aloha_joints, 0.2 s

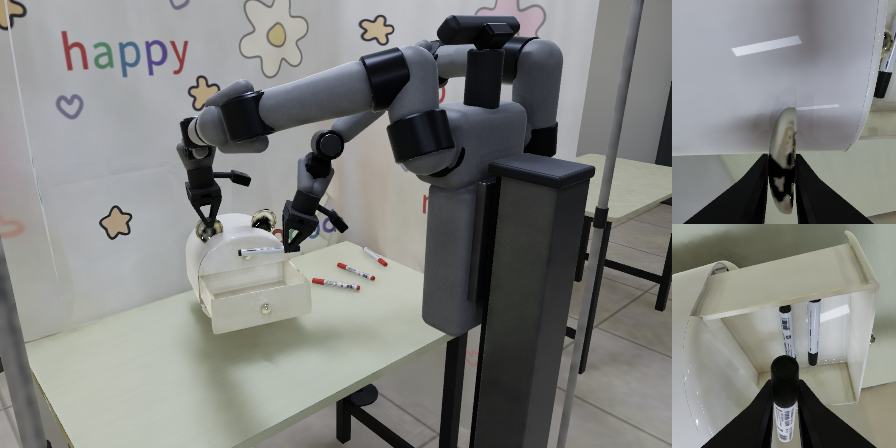R joints -92 2 -102 -84 -74 -30 -9, 372 141 216, 18 33 -92, -88 48 0, 15. L joints -66 45 -62 -71 -6 -3 -77, 530 253 257, -2 -8 -100, -95 31 -1, 16. Camera -587 808 694, 72 -61 -34, -64 -76 0
[-1.160, 0.777, -1.075, -1.234, -0.103, -0.058, -1.336, 0.18, -1.608, 0.030, -1.778, -1.463, -1.288, -0.531, -0.154, 0.17]

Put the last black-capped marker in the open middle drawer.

[-1.157, 0.778, -1.075, -1.233, -0.101, -0.061, -1.338, 0.04, -1.580, -0.051, -1.757, -1.384, -1.309, -0.559, -0.134, 0.00]
